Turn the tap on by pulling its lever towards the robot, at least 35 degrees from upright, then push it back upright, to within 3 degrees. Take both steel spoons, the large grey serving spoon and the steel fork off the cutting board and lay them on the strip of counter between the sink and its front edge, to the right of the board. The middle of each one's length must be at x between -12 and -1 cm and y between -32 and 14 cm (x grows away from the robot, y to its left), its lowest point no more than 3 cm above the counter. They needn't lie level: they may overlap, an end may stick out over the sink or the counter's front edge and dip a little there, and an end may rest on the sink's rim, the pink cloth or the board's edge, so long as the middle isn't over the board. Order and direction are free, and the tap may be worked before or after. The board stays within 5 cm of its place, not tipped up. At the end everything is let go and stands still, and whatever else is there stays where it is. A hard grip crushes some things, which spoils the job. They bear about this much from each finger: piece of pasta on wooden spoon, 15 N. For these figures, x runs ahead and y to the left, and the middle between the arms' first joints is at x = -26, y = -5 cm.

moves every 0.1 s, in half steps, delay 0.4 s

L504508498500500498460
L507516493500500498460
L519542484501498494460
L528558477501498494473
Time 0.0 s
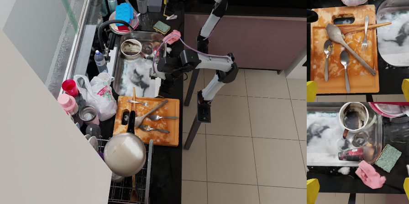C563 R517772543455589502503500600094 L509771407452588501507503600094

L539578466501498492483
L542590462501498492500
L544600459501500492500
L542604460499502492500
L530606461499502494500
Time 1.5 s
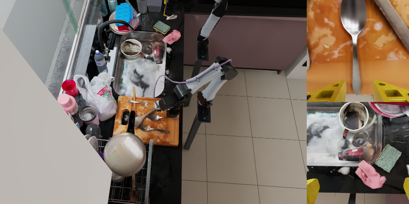C563 R517772543455589502503500600094 L522822391477597501499499600029

L502506504
L504506504
L504506504
L504504502
hold
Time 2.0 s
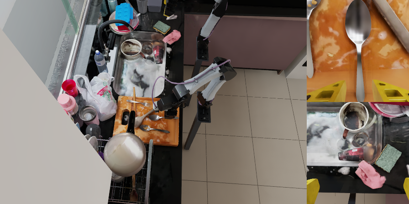C563 R517772543455589502503500600094 L520823390475597499499500600029

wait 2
L498512500
L496522500
L490540499
L484550498
L480550496
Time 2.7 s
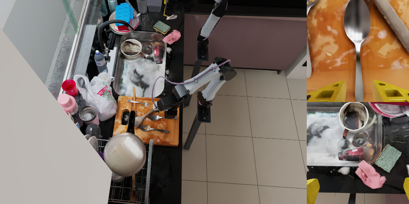C563 R517772543455589502503500600094 L520824390476597500498500600029

L475546494497500506500
L475530492497500508500
L477518492497500508500
L481504492497500508500
L485498493497500506500
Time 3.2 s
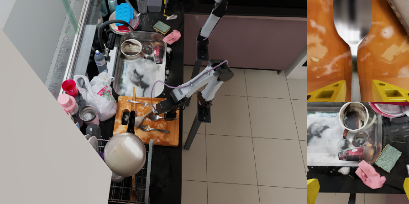C563 R517772543455589502503500600094 L521833391479598502498498600029

L490500497
L494500499
hold
hold
L498500498500500500472
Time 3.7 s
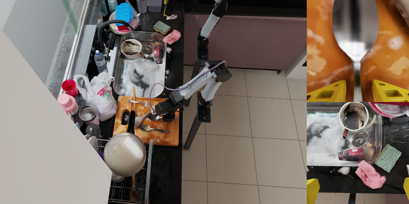C563 R517772543455589502503500600094 L518837390476597500498499600029

L500500498500500500472
L500500500500500500490
L500500500500500500493
L500500500500500500493
L500500500500500500493
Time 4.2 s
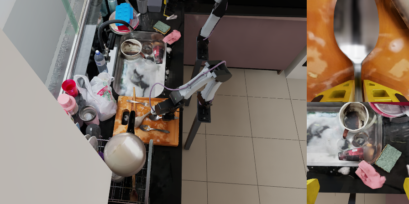C563 R517772543455589502503500600094 L518837390476597500498500600009

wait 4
L502482500
L502464500
L510436521500502500493
L514410541498506502493
L523418588498520504493
L534442623500532502494
L547474650502540498494
L555494653501540494494
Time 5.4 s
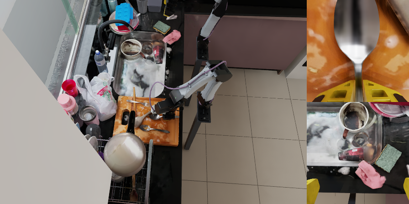C563 R517772543455589502503500600094 L518833392477597500499499600007

L555502649501538492494
L548500644500536496494
L542498643500534498494
L540498643500532500494
L529510634500530502494
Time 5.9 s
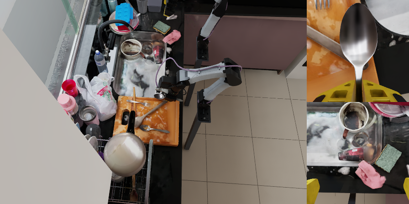C563 R517772543455589502503500600094 L523825421476597508530500595007

L513514629503528506494
L498534603507514509494
L490550581507502511494
L483562550509494511494
L485572528507492509494
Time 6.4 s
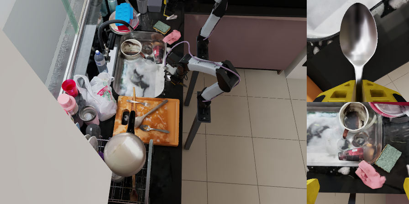C563 R517772543455589502503500600094 L535828451485598512561499579007

L481556516507494509494
L479538516507496509494
L489524509503498506494
L500520498
L507518489
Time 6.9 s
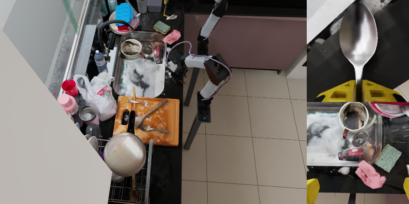C563 R517772543455589502503500600094 L537841462485598514565500576007

L511516485493498495494
L512516483493498495494
L512514483493498495494
L514514483493500495494
L514512483493500493494
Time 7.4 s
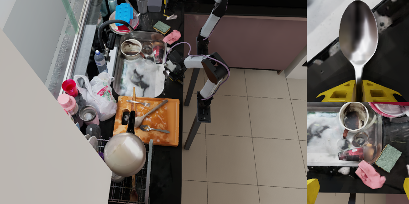C563 R517772543455589502503500600094 L533843466479596519564499577007

L514512483493500493494
L514512483491500493494
L514512483491500493494
L514512483491500493494
L514512483493500493494
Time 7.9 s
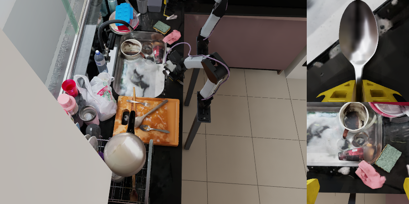C563 R517772543455589502503500600094 L533844466478596519564499577007

L514512483493500493522
L515510484493500493522
L511506489493500495517
L502498496
L502498496
L500498496
L500482496
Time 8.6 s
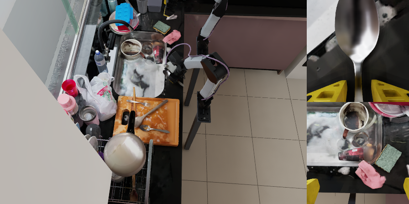C563 R517772543455589502503500600094 L535845465480597517564499577027

L498464498
L494424501
L483384508507500507500
L455358494516492515500
L437354472518486516500
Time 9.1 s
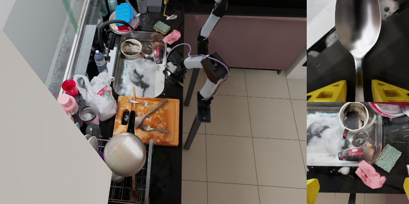C563 R517772543455589502503500600094 L536845463483598514564500577028

L425394433514462515500
L423432411509446511500
L418460402509434513500
L408468403510426517500
L396466406510422523500
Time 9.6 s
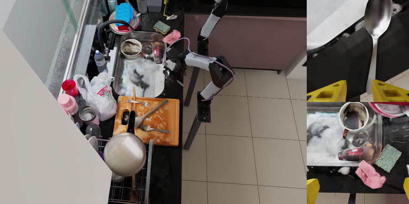C563 R517772543455589502503500600094 L533829455484598509557501582028

L388468405507422525500
L380470399505420528500
L377472396503420528500
L373470392499418530500
L371468390497420532500
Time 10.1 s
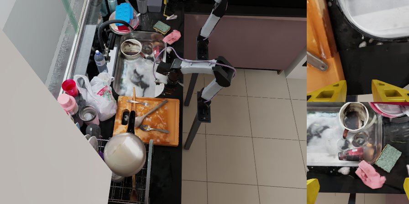C563 R517772543455589502503500600094 L523827431487599499511502599028

L380468405495430533500
L393468418495442533500
L414468444495460531500
L425466457495472531500
L435466474495484529500
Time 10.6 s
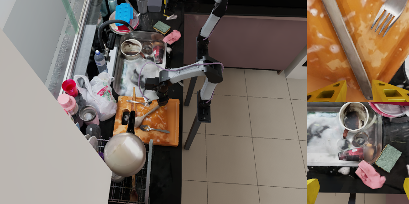C563 R517772543455589502503500600094 L509828409492599490458506591028

L440466482495490529500
L442468486495494527500
L444468487495496527500
L444468487495498527500
L446466487495498527500
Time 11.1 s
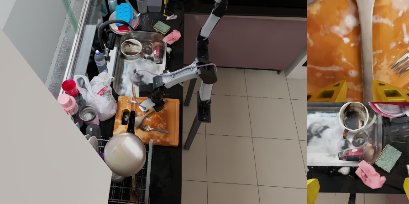C563 R517772543455589502503500600094 L504828401493599487439506579028

L451470489494498525500
L461478490496498520500
L475484494497498514500
L486488497499500510500
L494490499
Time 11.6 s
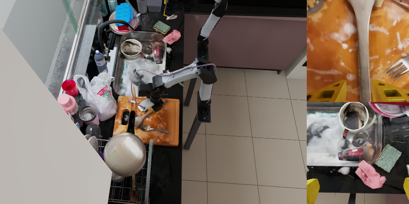C563 R517772543455589502503500600094 L500827400489598486438504578028

L498490500
L500494500
hold
L504502502
L504502502
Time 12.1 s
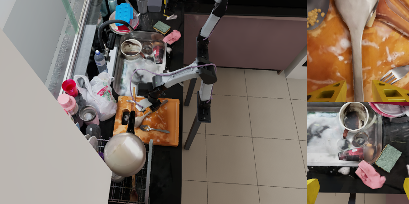C563 R517772543455589502503500600094 L496825399482597484437501578028

L504502502
L502502502
L502502502
L502502502
L504502502
L502502502
hold
L500512500500500498508
L498522496500500498508
L493540493500500498505
L491558487
L489570487
L485574487
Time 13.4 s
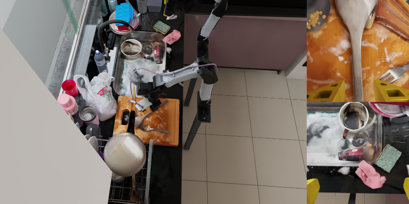C563 R517772543455589502503500600094 L496824399481597484437500578033

L485558491
L487544493
L492530497
L496526500
L500526502
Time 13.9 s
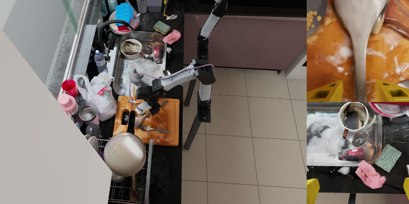C563 R517772543455589502503500600094 L495832396481597484436501577036

L502526502501500494500
L504526502503500494500
L504526502503500494500
L504522502
L502512502
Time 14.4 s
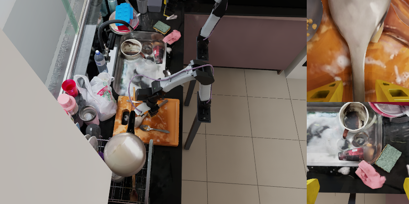C563 R517772543455589502503500600094 L493833396479596483437500577036

hold
hold
hold
L500500500500500500464
L500500500500500500464
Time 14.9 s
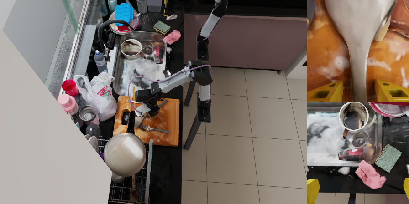C563 R517772543455589502503500600094 L494836396482597484437500577036

L500500500500500500483
L500500500500500500483
L500500500500500500483
hold
hold
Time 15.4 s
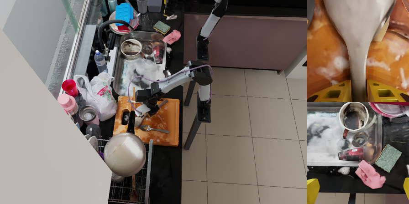C563 R517772543455589502503500600094 L494836396481597485437500577018

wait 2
L502482502
L506466503
L516434517
L525402530
L546396564498524504490
L564404594499548506490
L584440616498570502490
L599474623500582496490
L597494625499586494490
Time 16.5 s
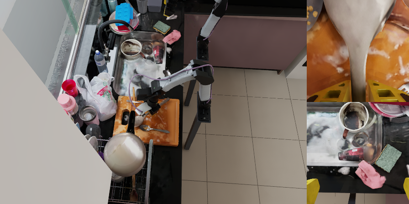C563 R517772543455589502503500600094 L496831398483597485438501578018

L589494626500590498490
L577492629500590502490
L571490632500590504490
L566494634500588502490
L561496633502586502490
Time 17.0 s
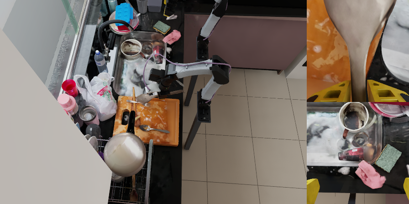C563 R517772543455589502503500600094 L512822422477597495480501598018

L555498633502586502490
L548502638502586502490
L537500647504586504490
L525492656509588505490
L522488661513588507490
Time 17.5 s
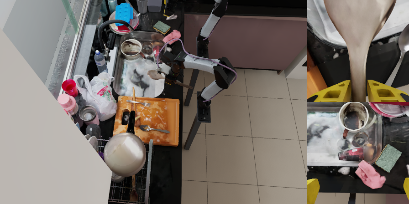C563 R517772543455589502503500600094 L526823449479597509541501591018

L522490663513590507490
L528500658513592505490
L529506656510592503490
L527528630510570503490
L525544608510550503490
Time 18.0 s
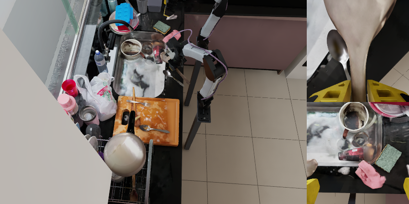C563 R517772543455589502503500600094 L535827477489598516584500554018

L517558567510528501490
L507560548510514501490
L501546534512508503490
L502536524510504503490
L502518520508504501490
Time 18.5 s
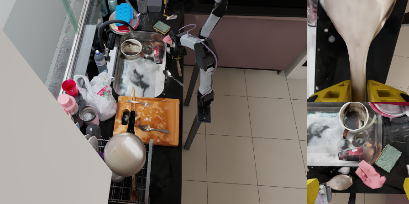C563 R517772543455589502503500600094 L540836501499598520599499511018

L502504520508502501490
L504496518508502501490
L505496514506502499490
L507496509
L509496509
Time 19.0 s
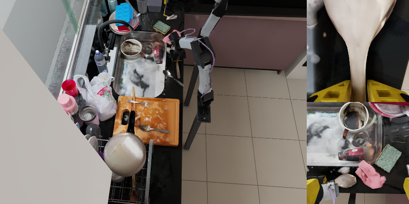C563 R517772543455589502503500600094 L540845504499598521600500508018

L507496507
L507496507
L503498506
L502498504
L502498504
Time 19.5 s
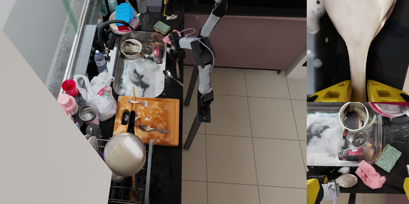C563 R517772543455589502503500600094 L540845505498597523600500507018

L500498504
L500498504
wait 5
L498498502500500500516
L498498502500500500516
L498498502500500502514
hold
hold
L498500496
L495484494
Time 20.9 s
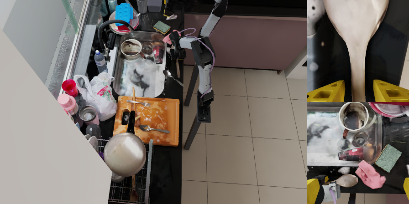C563 R517772543455589502503500600094 L541845506499597525600499506032

L495466492
L495424490
L492388485
L473370450500492502500
L458372416500484502500
L437418368496466498500
L425458347494452497500
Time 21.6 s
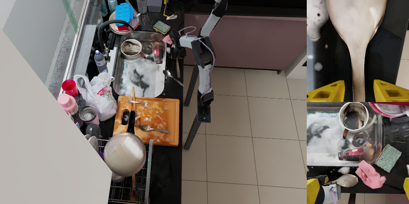C563 R517772543455589502503500600094 L541841507500597524600499506032

L426492337491444495500
L430508336491440493500
L426506344496438496500
L423502347498436498500
L423500351498436500500
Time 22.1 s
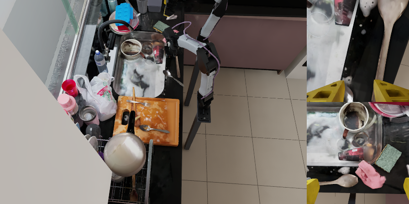C563 R517772543455589502503500600094 L527822491492596527597501525032

L421500353498436502500
L423500353498438502500
L423502355498438502500
L421504355498438500500
L414504358498438500500
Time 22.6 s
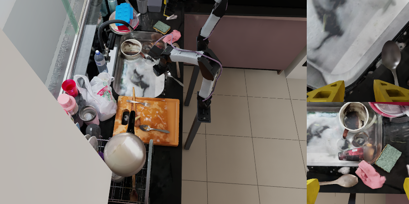C563 R517772543455589502503500600094 L509823460486597519577499564032

L419504373498442502500
L430504386498448502500
L454502422500462500500
L469502447500474500500
L483500466500482500500
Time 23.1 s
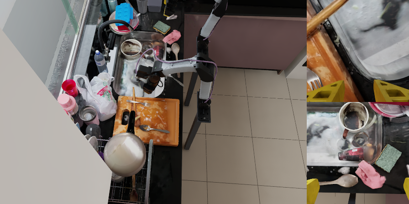C563 R517772543455589502503500600094 L492824430479597511543499590032

L489500471498486500500
L492500477498488500500
L496502482498492498500
L499502486498494498500
L501502488
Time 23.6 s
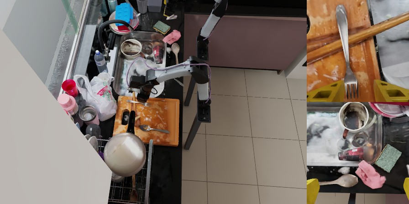C563 R517772543455589502503500600094 L483824417476597507524499597032

L503502488
L503502488
L503502490
L501502494
hold
